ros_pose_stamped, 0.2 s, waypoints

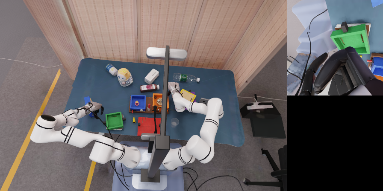R 513 -123 133, 1 49 -87, 100 -1 1, 32, tips -17 91 123, -33 118 147, -32 73 91, -46 74 76, -62 80 65. L 289 349 154, -36 -46 -81, 93 -24 -28, 32, tips 17 89 119, 41 118 147, 35 74 84, 48 75 70, 64 78 60. Camera -183 38 1301, 49 1 -87, 4 -100 1
right_pose: {position: {x: 0.5132, y: -0.1230, z: 0.1333}, orientation: {x: -0.686, y: -0.682, z: -0.182, w: 0.177}}
right_gripper: {position: 0.0319}
right_thumb: {thumb_x: -0.0174, thumb_y: 0.0910, thumb_z: 0.1234}
right_index: {index_x: -0.0326, index_y: 0.1179, index_z: 0.1474}
right_middle: {middle_x: -0.0322, middle_y: 0.0734, middle_z: 0.0908}
right_ring: {ring_x: -0.0459, ring_y: 0.0741, ring_z: 0.0763}
right_little: {little_x: -0.0621, little_y: 0.0799, little_z: 0.0655}
left_pose: {position: {x: 0.2894, y: 0.3493, z: 0.1544}, orientation: {x: 0.727, y: 0.614, z: -0.301, w: 0.064}}
left_gripper: {position: 0.0321}
left_thumb: {thumb_x: 0.0174, thumb_y: 0.0893, thumb_z: 0.1193}
left_index: {index_x: 0.0415, index_y: 0.1180, index_z: 0.1471}
left_middle: {middle_x: 0.0354, middle_y: 0.0741, middle_z: 0.0842}
left_ring: {ring_x: 0.0484, ring_y: 0.0754, ring_z: 0.0699}
left_little: {little_x: 0.0643, little_y: 0.0785, little_z: 0.0600}

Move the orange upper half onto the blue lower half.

right_pose: {position: {x: 0.5105, y: -0.1132, z: 0.1224}, orientation: {x: -0.682, y: -0.684, z: -0.183, w: 0.182}}
right_gripper: {position: 0.0291}
right_thumb: {thumb_x: -0.0172, thumb_y: 0.0914, thumb_z: 0.1228}
right_index: {index_x: -0.0326, index_y: 0.1185, index_z: 0.1475}
left_pose: {position: {x: 0.2896, y: 0.3491, z: 0.1545}, orientation: {x: 0.727, y: 0.614, z: -0.300, w: 0.064}}
left_gripper: {position: 0.0396}
left_thumb: {thumb_x: 0.0174, thumb_y: 0.0894, thumb_z: 0.1192}
left_index: {index_x: 0.0415, index_y: 0.1175, index_z: 0.1470}
